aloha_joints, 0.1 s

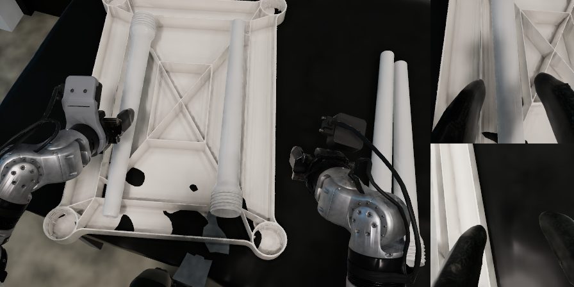R joints -44 -22 7 4 70 76 -38, 381 -99 118, 62 20 -75, 22 -97 -8, 48. L joints -13 53 4 -16 -93 50 51, 334 241 114, 75 9 -65, 26 -95 18, 42. Camera 89 -38 714, 39 15 -91, 35 -94 0
[-0.222, 0.933, 0.070, -0.279, -1.615, 0.880, 0.893, 0.59, -0.774, -0.381, 0.122, 0.065, 1.227, 1.318, -0.665, 0.67]

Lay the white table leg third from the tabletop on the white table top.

[-0.222, 0.933, 0.070, -0.279, -1.615, 0.880, 0.893, 0.60, -0.769, -0.514, 0.144, 0.120, 1.170, 1.298, -0.504, 0.66]
